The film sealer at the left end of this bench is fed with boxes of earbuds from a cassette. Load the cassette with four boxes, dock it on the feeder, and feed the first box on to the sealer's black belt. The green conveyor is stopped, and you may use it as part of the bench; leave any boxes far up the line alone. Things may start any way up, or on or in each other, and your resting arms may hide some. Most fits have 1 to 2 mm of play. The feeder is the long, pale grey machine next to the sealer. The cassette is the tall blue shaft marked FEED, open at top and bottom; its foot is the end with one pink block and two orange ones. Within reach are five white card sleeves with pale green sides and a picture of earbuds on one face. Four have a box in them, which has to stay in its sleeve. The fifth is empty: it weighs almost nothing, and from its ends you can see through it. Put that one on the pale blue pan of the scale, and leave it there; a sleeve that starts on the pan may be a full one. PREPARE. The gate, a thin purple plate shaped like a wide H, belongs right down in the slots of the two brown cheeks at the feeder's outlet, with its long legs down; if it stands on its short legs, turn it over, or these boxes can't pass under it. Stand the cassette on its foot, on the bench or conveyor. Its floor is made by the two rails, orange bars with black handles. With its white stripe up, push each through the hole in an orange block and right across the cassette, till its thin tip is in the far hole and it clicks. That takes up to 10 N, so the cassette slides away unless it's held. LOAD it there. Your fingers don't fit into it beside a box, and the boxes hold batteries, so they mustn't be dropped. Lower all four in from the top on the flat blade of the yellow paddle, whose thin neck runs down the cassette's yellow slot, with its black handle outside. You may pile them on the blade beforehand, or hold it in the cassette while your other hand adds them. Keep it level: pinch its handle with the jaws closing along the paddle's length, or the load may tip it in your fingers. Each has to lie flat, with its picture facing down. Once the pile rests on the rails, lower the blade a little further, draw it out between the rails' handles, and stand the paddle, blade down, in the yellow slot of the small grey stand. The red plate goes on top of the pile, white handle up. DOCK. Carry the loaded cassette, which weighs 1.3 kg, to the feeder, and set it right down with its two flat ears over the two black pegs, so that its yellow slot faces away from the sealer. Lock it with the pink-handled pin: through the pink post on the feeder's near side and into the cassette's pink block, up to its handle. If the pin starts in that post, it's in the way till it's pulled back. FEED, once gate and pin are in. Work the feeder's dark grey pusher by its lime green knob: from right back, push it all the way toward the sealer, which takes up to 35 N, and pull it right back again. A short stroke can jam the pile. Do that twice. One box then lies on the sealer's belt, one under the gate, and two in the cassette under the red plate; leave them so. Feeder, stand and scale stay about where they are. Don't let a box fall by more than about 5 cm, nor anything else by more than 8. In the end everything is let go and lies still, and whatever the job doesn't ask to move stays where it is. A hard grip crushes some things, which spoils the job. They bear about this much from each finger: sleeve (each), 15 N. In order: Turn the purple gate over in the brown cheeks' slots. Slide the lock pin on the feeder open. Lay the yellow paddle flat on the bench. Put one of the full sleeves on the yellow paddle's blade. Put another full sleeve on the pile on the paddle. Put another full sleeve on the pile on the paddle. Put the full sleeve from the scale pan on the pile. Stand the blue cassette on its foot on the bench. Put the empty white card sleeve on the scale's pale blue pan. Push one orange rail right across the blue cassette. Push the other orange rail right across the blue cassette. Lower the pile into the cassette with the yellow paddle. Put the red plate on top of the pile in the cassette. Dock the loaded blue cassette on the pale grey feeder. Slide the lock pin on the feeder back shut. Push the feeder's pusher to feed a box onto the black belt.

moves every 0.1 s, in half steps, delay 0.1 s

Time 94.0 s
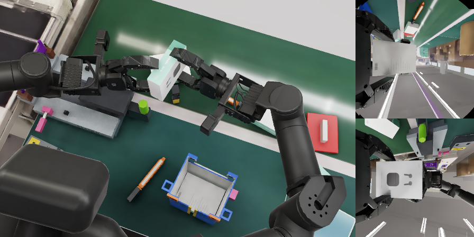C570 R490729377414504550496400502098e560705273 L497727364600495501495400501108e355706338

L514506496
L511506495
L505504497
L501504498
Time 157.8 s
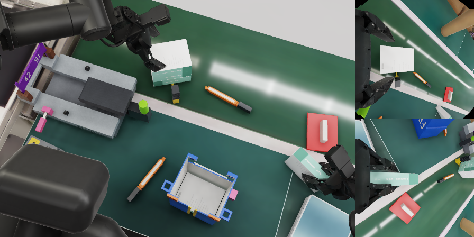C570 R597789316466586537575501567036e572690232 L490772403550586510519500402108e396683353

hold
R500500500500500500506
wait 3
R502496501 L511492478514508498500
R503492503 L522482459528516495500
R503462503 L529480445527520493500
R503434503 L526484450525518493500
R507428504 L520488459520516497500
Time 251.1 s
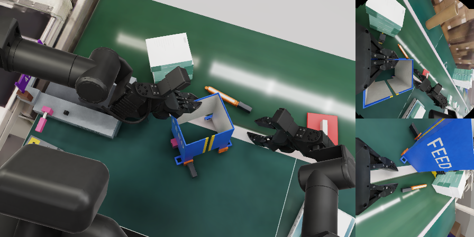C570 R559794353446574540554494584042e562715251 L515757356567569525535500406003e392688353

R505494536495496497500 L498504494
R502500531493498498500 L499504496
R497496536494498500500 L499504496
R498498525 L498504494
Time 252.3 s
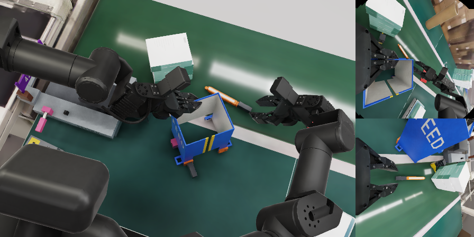C570 R560792366447579531550500586042e556714272 L515757356567569525535500406003e392688353

R499504498 L498504494
R499504498 L499504496
R499504496 L499504496
R499504498 L498504494
L498504494
L499504496
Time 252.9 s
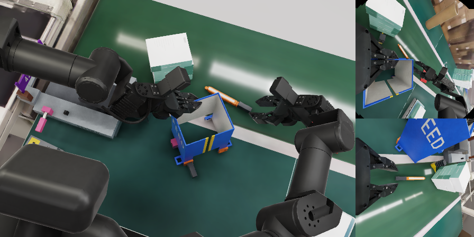C570 R560792366447579531550500587042e556714272 L515757356567569525535500406003e392688353

L499504496
L498504494
R489512505 L498504494
R482522509 L499504496
R482526509 L499504496
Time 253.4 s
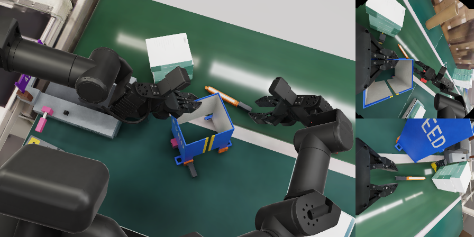C570 R559793367447579531550500586042e555714273 L515757356567569525535500406003e392688353

R491516505 L498504494
R493512504 L498504494
R493512506 L499504496
R491514505 L499504496
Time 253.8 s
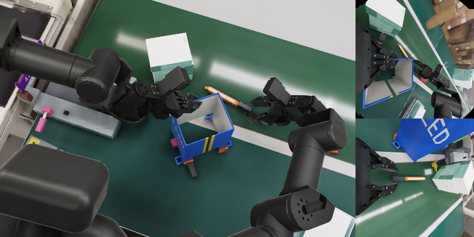C570 R556797368447579531550500587042e553716275 L515757356567569525535500406003e392688353

R493512504 L498504494
R493510504 L498504494
R493510506 L499504496
R495508503 L499504496
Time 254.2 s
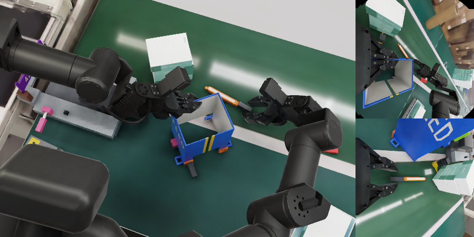C570 R555799369447579531550500587042e551717277 L515757356567569525535500406003e392688353

R499504502 L498504494
L498504494
L499504496
L499504496
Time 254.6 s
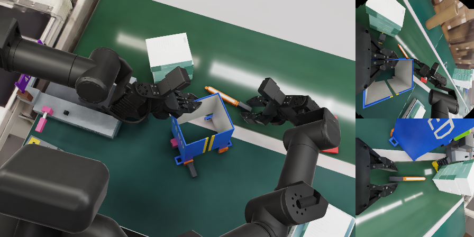C570 R554800369447579531550500587042e550717278 L515757356567569525535500406003e392688353

L498504494
L498504494
L499504496
L499504496
R500500500499500502460 L498504494
R500500500499500502460 L498504494
R500500500500500500468 L499504496
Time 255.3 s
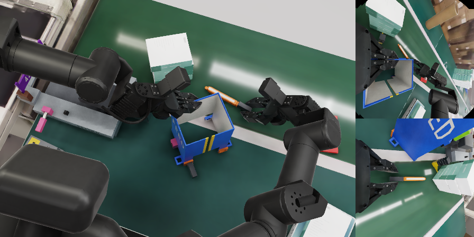C570 R554800369446579531550501587025e550717279 L515757356567569525535500406003e392688353

R500500500500500500485 L499504496
R501502498500500500485 L498504494
R501502498500500500485 L498504494
L499504496
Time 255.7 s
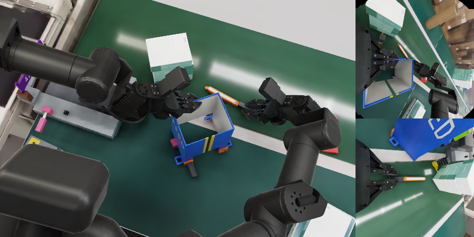C570 R554800369446579531550501586016e550717279 L515757356567569525535500406003e392688353

L499504496
L498504494
L498504494
L499504496
L499504496
L498504494
L498504494
R501476498 L499504496
R503452495 L499504496
R528454482503502495490 L498504494
R549472466508504490490 L498504494
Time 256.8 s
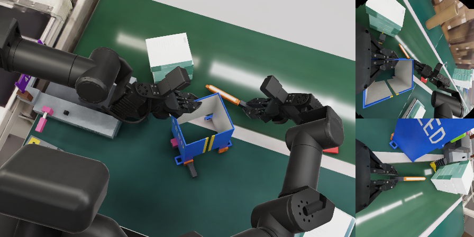C570 R555795369447579531550500586016e554715273 L515757356567569525535500406003e392688353

R563486456509506485490 L499504496
R536492472504502491490 L499504496
R529492469505506495490 L498504494
R537488459509512494490 L498504494
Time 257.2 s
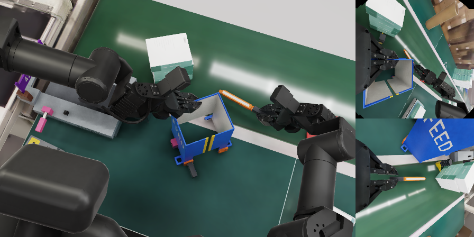C570 R564792362454581536553492585016e561713261 L515757356567569525535500406003e392688353

R554488440508516490490 L499504496
R543488437506518492490 L499504496
R534488433505522495490 L498504494
R533490429505522495490 L498504494
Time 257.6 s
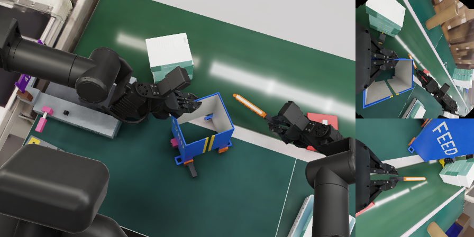C570 R573789354463581546561484578016e566708247 L515757356567569525535500406003e392688353

R523492423503520497490 L499504496
R514494420502522499490 L499504496
R510494421500522500490 L498504494
R499498419498518501490 L498504494
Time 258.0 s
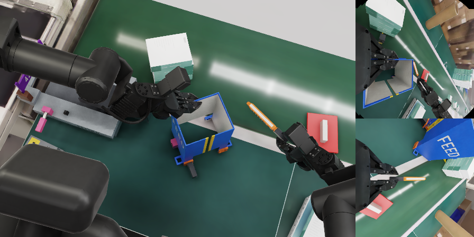C570 R579785339475579556574479564016e571693230 L515757356567569525535500406003e392688353

R490500418496516501490 L499504496
R486506415495516503490 L499504496
R491506442496510501490 L498504494
R482510447495508503490 L498504494
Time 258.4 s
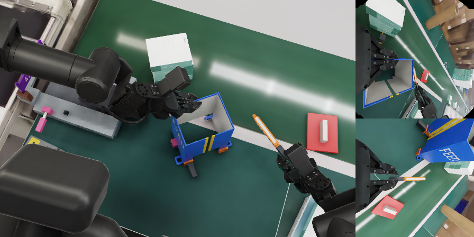C570 R578784325481579558581480554016e571676225 L515757356567569525535500406003e392688353

R470506442496510507490 L499504496
R466510428495512505490e496438509 L499504496
R461516430494512508490e497450511 L498504494
R449524433492510510490 L498504494
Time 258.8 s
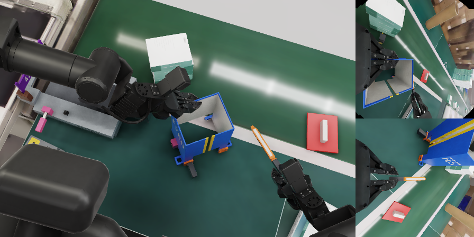C570 R573785315483579559586483548016e571667225 L515757356567569525535500406003e392688353

R449524439494510510490 L499504496
R446524446497508511490 L499504496
R444528453497508511490 L498504494
R446528459497508511490 L498504494
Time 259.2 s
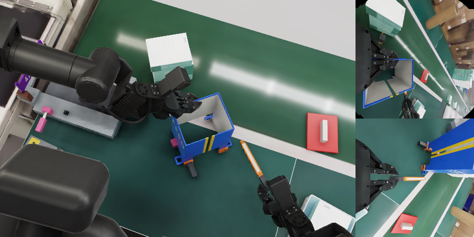C570 R563790304481579558590490543016e570664225 L515757356567569525535500406003e392688353

R462518475498504509490 L499504496
R470518481500504506490 L499504496
R471518485500506506490 L498504494
R468518482498504507490 L498504494
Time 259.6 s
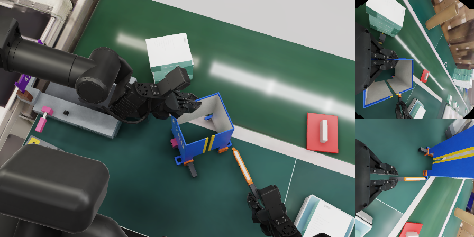C570 R555793299480579558592495539016e571666225 L515757356567569525535500406003e392688353

R476514488499504504490 L499504496
R481512491501502504490 L499504496
R481510493499502504490 L498504494
R486508493 L498504494
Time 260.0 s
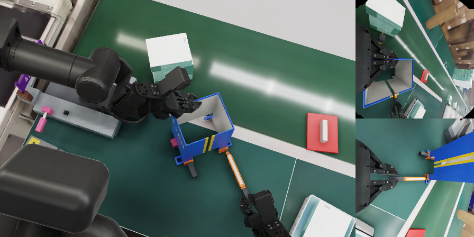C570 R551796296478578558593498537016e571668224 L515757356567569525535500406003e392688353

R486508493501502504490 L499504496
R486508493 L499504496
R489510490499502502490 L498504494
R493506496 L498504494
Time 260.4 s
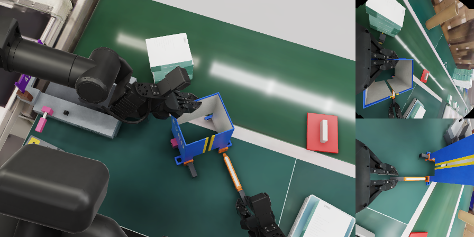C570 R549797295478578558593500536016e571669224 L515757356567569525535500406003e392688353

R495504497 L499504496
L499504496
L498504494
L498504494
L499504496
L499504496
L498504494
R498498509 L498504494
R496496516 L499504496
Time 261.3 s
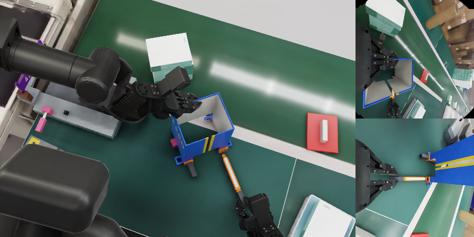C570 R548798295478578558593500536016e571670224 L515757356567569525535500406003e392688353

R495492522 L499504496
R494492522 L498504494
R494494522500500500490 L498504494
R492496523 L499504496
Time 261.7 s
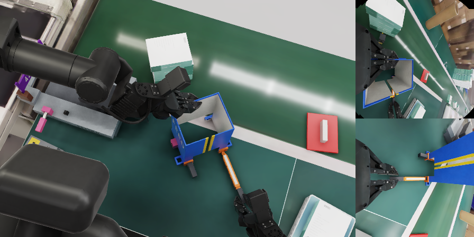C570 R547798297478579557594500535016e571670224 L515757356567569525535500406003e392688353

R492496525 L499504496
R490496525 L498504494
R490496525 L498504494
R492496523 L499504496
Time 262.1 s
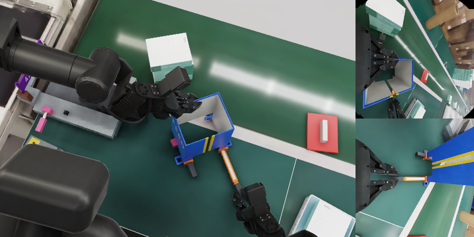C570 R546798301478579557594500535016e571672224 L515757356567569525535500406003e392688353

R492494523 L499504496
R492494525 L498504494
R491494527 L498504494
R491494527 L498504494
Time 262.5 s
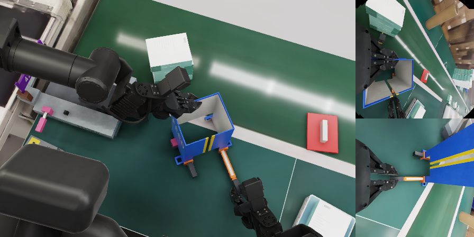C570 R545798304478579557594501535016e571674224 L515757356567569525535500406003e392688353

R493494527 L498504494
R493494527 L498504494
R491494527 L498504494
R491494527 L498504494
